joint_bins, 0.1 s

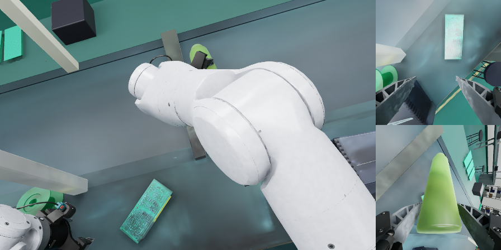R joints 27 -109 -70 -69 155 45 -34, 563 -77 186, 47 -48 -74, 49 -56 67, 65. L joints -85 -44 122 -131 -79 28 -20, 231 344 162, 6 -6 -100, -73 -68 0, 82. Camera 141 -47 857, 39 8 -92, -21 -96 -17

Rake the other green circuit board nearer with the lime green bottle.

125 139 140 120 129 113 113 74 128 128 128 128 128 128 128 255
